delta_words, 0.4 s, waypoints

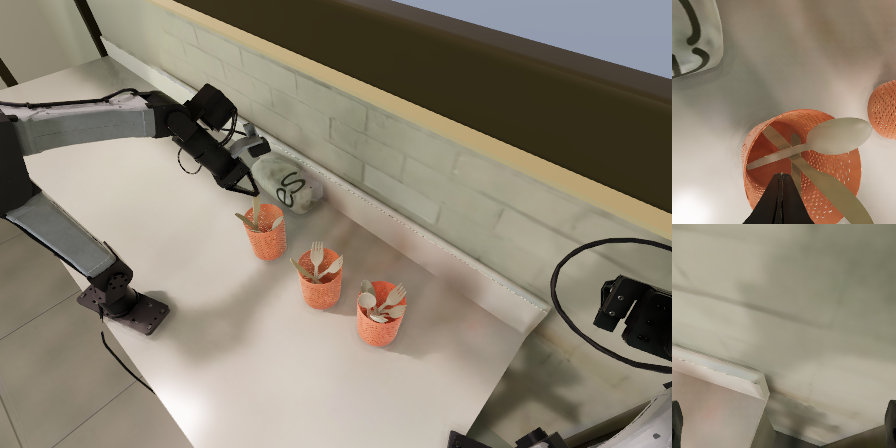R 396 402 223, 33 56 76, 91 3 -41, 98. L -183 546 583, 55 84 3, 45 -27 -85, 1. Camera 713, 0 75 66, 100 0 0

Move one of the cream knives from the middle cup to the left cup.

R right 0 L right 4 down 5 away 6 tipaway 2 ccw 1 close 1
